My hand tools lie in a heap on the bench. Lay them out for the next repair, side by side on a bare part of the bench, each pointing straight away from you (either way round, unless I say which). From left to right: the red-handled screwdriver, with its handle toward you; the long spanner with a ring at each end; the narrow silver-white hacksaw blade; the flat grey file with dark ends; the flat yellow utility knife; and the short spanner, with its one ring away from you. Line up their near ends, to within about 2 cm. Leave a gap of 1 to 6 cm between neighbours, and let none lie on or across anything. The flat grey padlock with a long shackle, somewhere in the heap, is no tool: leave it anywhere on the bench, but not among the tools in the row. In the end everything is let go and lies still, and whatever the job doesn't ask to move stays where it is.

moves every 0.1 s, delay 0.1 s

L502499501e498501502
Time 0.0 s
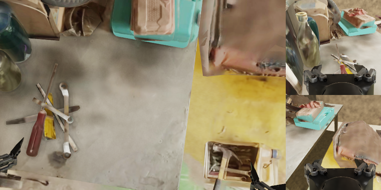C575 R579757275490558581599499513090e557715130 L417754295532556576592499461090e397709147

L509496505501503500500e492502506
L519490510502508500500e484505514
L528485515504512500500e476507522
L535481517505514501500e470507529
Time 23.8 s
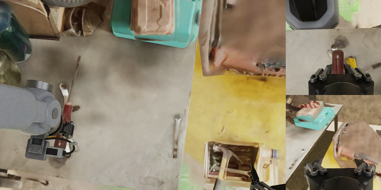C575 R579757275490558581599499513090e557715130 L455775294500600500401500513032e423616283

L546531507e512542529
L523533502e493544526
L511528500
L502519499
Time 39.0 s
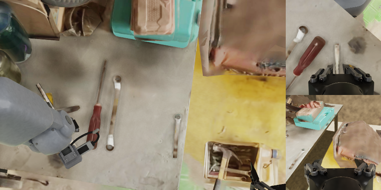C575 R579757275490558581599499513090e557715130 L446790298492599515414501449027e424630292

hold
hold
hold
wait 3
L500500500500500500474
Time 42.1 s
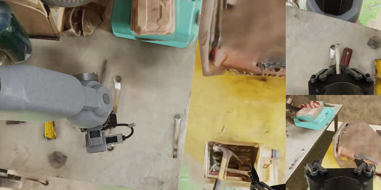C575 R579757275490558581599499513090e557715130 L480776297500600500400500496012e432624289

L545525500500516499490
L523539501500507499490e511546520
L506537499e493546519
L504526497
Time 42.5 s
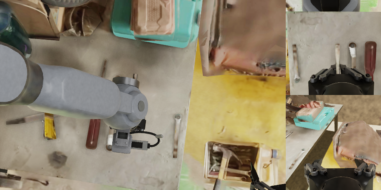C575 R579757275490558581599499513090e557715130 L492787298500600500401500512012e439636295

L503514499
L501510500e486522507
L500506500e485518506
L502503497
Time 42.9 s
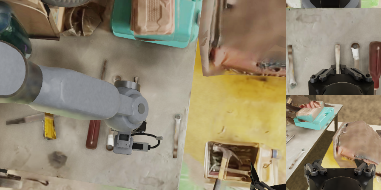C575 R579757275490558581599499513090e557715130 L492792298500600500401500512012e436644298

L503500499
hold
hold
L501500500500500500516
L501500500500500500516
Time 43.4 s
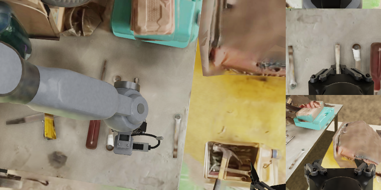C575 R579757275490558581599499513090e557715130 L492792298501600500401501512013e435645298

L500501500500500500514
L500501499
hold
hold
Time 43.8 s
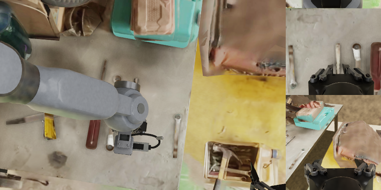C575 R579757275490558581599499513090e557715130 L492792298501600500401501512026e435645298

hold
L500491499
L500481499
L499467505e476487496
L497459510e469485494
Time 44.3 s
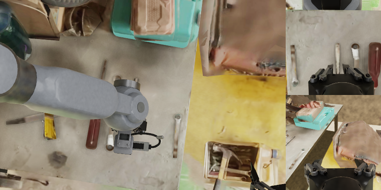C575 R579757275490558581599499513090e557715130 L491785298500600500401500512026e431642297

L495461527
L491466539
L487473546
L487478542
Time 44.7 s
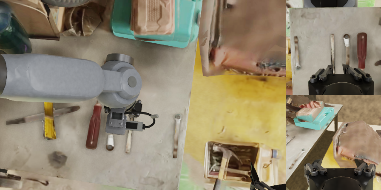C575 R579757275490558581599499513090e557715130 L488772310501600499401501513026e422637294

L490485531e488500498
L493489524e490502499
L498495511
L499498504
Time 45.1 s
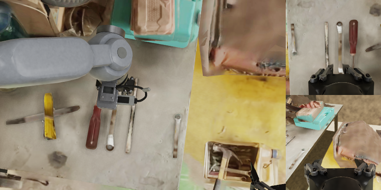C575 R579757275490558581599499513090e557715130 L485767320501600500401501512026e418635293

hold
hold
L497501500e502498499
L489504501e503492497
L475508503500501501500e506483494
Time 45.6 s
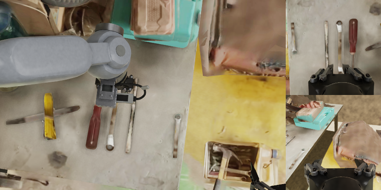C575 R579757275490558581599499513090e557715130 L484768320502600500401502512026e419633292

L461509504e507476491
L448507505500499503500e508471487
L438503506500498503500e509468484
L433497506500496502500e509467482
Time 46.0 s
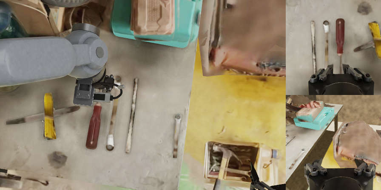C575 R579757275490558581599499513090e557715130 L467771322501600499401501512026e421624288

L431490505500494502500e509468480
L434485503500494502500e508471480
L442483502500494501500e507475482
L455485500500494500500e505481485
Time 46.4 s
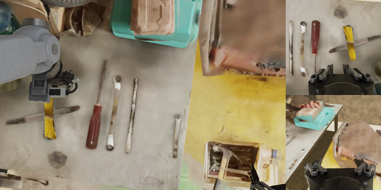C575 R579757275490558581599499513090e557715130 L443766323501600499400501504026e424613281

L471489499500496501500e503488490
L487495499e502495495
L498498499
hold
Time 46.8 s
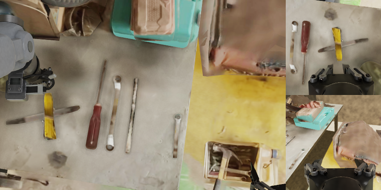C575 R579757275490558581599499513090e557715130 L436763323500600499400500500026e426610278

hold
hold
L498508494502498500516
L497517489503497499516
L495532482504496500511e478517510
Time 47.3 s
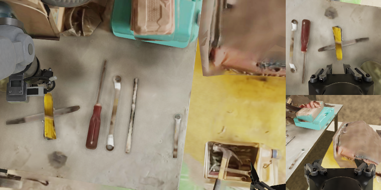C575 R579757275490558581599499513090e557715130 L436766322501600503400501498039e424612280

L494542481506494500500e475525516
L500543483502496499500
L501540490
L501528500
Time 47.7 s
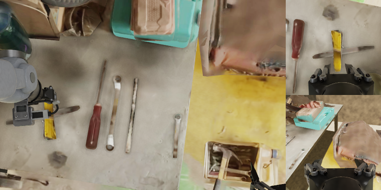C575 R579757275490558581599499513090e557715130 L434782317500600507400500493041e419620285

L501519502e491518509
L501512503e489513505
L501509502
L501505502
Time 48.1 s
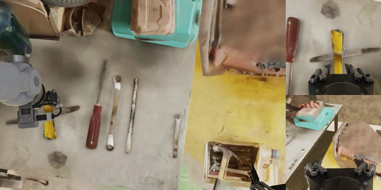C575 R579757275490558581599499513090e557715130 L434787317500600507400500493041e417626288

L501502502
hold
hold
L500500501501500500460
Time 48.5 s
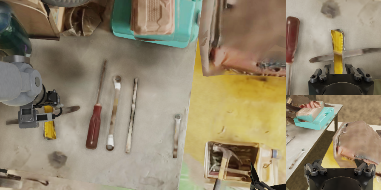C575 R579757275490558581599499513090e557715130 L434788317500600507400501493041e417627289

L500500501501500500460
L500501499500500500471
L500501499500500500476
L500500499500500500476
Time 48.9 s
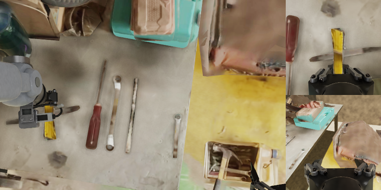C575 R579757275490558581599499513090e557715130 L434788318500600508400501493025e417626288

L500500499500500500476
L500494499
L500487498
L500475498497500500490
L499467497494499500490
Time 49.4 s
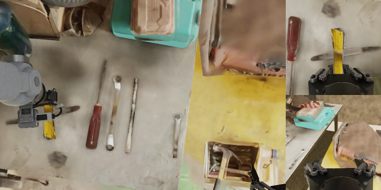C575 R579757275490558581599499513090e557715130 L435783316500600506400500494025e417623286

L499469501495499500490
L499475503496500500490e492486488
L499487502e493493493
L501494504
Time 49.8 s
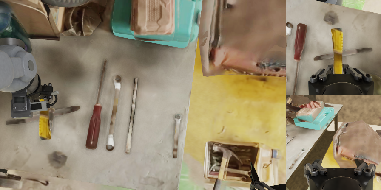C575 R579757275490558581599499513090e557715130 L434774316500600499400500493025e415617282

hold
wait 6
L511501498
L523501496
L541502492500502499490
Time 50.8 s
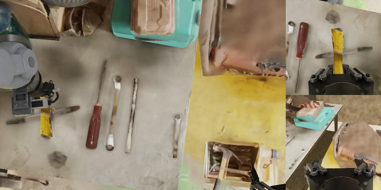C575 R579757275490558581599499513090e557715130 L438773317500600500400500492025e417617282

L551503488500504500490
L559504486500505500490e518509510
L562504486499505500490e514514512
L564504485499505499490
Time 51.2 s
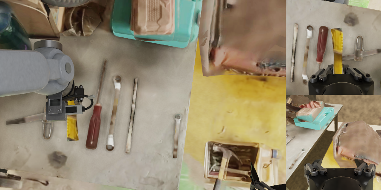C575 R579757275490558581599499513090e557715130 L460774313500600500400500497025e426619286

L565503489500505499490
L563503488500505499490e522519512
L563503489500505500490e518524514
L565503488499505499490
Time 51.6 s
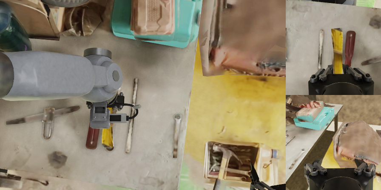C575 R579757275490558581599499513090e557715130 L484775309499600500400499504025e436625290

L567503488500505499490
L563506489500504499490e530528510
L562509489500503499490e522539513
L543525492
